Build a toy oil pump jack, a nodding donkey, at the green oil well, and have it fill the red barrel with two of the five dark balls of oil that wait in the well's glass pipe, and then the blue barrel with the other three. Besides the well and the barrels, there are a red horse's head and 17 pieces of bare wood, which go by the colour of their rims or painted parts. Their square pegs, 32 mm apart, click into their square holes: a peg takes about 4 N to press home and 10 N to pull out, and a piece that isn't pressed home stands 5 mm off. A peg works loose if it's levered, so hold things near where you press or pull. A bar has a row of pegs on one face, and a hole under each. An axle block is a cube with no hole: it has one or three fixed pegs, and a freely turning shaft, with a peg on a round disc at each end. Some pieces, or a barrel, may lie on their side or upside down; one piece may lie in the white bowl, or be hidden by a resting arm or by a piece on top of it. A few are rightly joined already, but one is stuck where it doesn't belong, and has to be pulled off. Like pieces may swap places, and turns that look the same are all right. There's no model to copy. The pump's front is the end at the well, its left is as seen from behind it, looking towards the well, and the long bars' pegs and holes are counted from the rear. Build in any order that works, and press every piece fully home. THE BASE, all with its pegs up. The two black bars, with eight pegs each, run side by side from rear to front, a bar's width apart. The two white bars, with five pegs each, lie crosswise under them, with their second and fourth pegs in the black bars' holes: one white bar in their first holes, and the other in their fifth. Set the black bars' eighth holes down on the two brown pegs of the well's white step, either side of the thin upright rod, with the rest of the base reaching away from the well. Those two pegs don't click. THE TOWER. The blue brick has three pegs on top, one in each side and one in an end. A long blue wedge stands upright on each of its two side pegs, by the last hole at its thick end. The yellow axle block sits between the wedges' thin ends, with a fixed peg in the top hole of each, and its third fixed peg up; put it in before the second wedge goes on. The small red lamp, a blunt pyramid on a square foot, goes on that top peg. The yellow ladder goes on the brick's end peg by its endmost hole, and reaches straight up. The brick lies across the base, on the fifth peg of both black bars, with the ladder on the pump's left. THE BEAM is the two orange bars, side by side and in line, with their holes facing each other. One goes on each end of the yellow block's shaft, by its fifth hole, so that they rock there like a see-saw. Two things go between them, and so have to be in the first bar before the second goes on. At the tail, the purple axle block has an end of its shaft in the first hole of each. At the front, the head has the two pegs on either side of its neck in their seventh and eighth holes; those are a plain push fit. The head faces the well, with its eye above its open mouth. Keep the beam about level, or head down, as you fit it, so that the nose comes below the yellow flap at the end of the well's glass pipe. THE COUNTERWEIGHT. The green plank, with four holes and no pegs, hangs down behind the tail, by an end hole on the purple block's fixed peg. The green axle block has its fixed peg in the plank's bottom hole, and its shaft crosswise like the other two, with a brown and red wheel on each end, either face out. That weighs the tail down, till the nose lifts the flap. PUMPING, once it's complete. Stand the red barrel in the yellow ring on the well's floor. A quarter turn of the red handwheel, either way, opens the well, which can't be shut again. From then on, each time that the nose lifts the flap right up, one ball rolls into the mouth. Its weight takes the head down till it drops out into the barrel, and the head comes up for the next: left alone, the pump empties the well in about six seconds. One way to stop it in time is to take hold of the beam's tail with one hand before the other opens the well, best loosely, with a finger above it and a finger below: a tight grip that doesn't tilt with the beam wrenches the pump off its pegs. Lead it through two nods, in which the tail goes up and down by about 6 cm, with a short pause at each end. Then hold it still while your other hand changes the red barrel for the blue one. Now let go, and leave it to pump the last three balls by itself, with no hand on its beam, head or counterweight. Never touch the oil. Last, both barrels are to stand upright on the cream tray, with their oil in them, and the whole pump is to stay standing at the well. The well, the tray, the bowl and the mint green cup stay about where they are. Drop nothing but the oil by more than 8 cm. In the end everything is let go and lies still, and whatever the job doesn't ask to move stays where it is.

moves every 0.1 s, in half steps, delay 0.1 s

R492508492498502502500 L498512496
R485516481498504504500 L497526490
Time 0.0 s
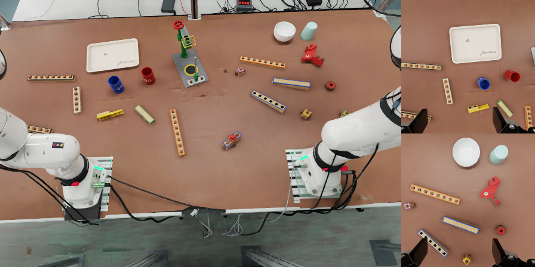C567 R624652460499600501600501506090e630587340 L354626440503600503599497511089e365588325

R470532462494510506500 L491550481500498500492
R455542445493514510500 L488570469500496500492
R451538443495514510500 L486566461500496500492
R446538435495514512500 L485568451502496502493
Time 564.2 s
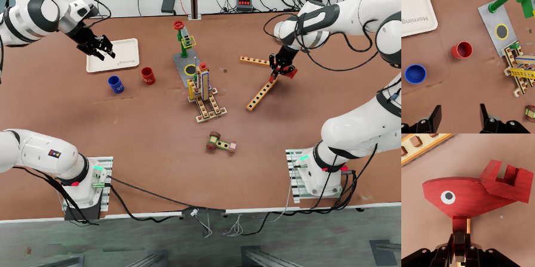C567 R589731427481596481576502435019e626591350 L402683412537593503593464488057e363586296

R518526529498496494490
R518526527498496494490
R520528529498496494490
R519526525498496494490
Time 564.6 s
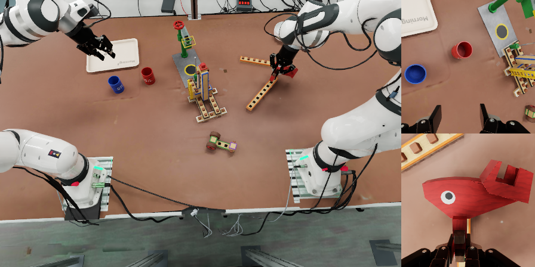C567 R591733428482596481576502435019e626592352 L402683412537593503593464488057e363586296

R517526523498496496490
R515526521
R513522519498496496490
R511520517498498494490
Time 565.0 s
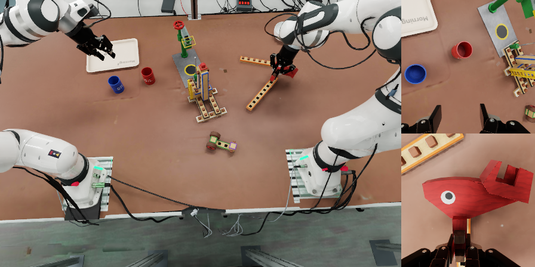C567 R591734429482596481576501435019e626593354 L402683412537593503593464488057e363586296

R511518517498498494490
R511516517498498494490
R511516517498498494490
R507514514
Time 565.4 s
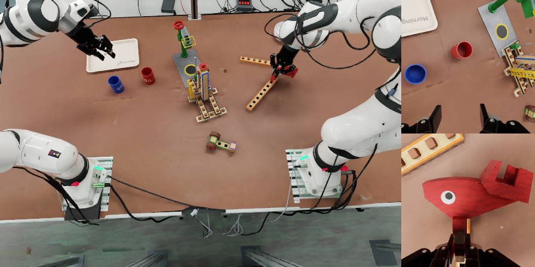C567 R592735430482596480577501436019e626593355 L402683412537593503593464488057e363586296

R504512508
R498506504
hold
R496496496
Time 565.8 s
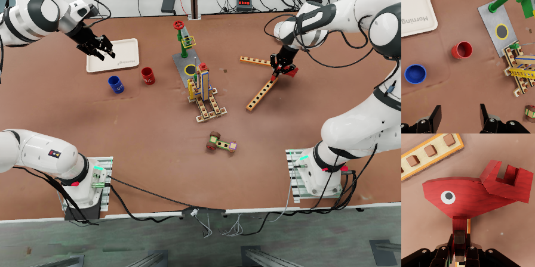C567 R593737432484597480577499436019e626594358 L402683412537593503593464488057e363586296

R498494496
R502494494
R504494494
R504494496
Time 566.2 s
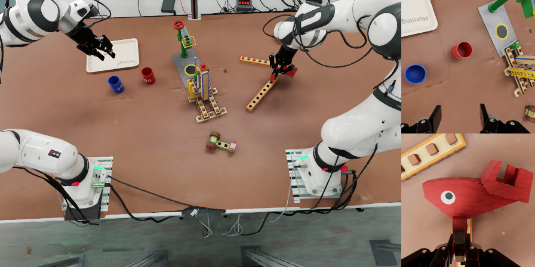C567 R592737432484597480577499436019e626595358 L402683412537593503593464488057e363586296

R502494494
R502494494
R502494494
R502494494
R502496496
R502498496
R502500496
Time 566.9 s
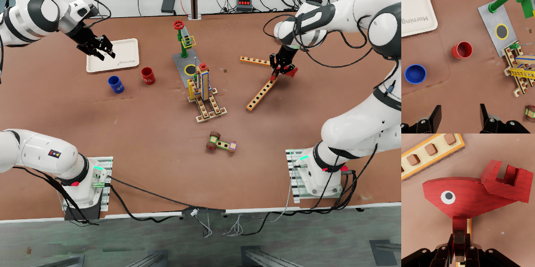C567 R593737432484597479577499436019e626595358 L402683412537593503593464488057e363586296

R502502496
R502506496
R502506496
R502508496
R502508498
R502508498
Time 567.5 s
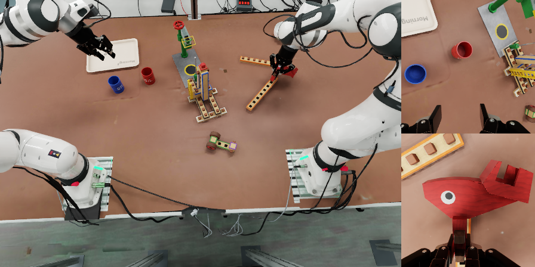C567 R593737432484597479577499436019e626594358 L402683412537593503593464488057e363586296

R500510500
R500510500
R500510502
R500512502
R500512502
R500514502
R500514504
R500514504
R500516506
R500516506
R500518506
R500518508
R500518508
R498518508
R498520508
R498520508
